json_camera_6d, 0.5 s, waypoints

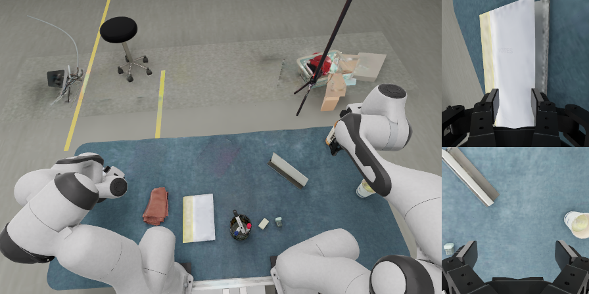R 461 19 980, 2 52 86, 100 -9 3, 81. L -580 185 1223, -63 12 77, 65 62 44, 35. Camera 1192, -2 -52 -85
{"right": {"position": [0.461, 0.019, 0.980], "rotation": [-0.089, -0.851, 0.517, 0.996, -0.089, 0.026], "gripper": 0.081}, "left": {"position": [-0.580, 0.185, 1.223], "rotation": [0.427, -0.776, 0.464, 0.652, 0.620, 0.437], "gripper": 0.035}}

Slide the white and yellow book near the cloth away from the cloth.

{"right": {"position": [0.461, 0.019, 0.980], "rotation": [-0.089, -0.851, 0.517, 0.996, -0.088, 0.026], "gripper": 0.081}, "left": {"position": [-0.576, 0.194, 1.244], "rotation": [0.407, -0.783, 0.470, 0.662, 0.607, 0.439], "gripper": 0.035}}
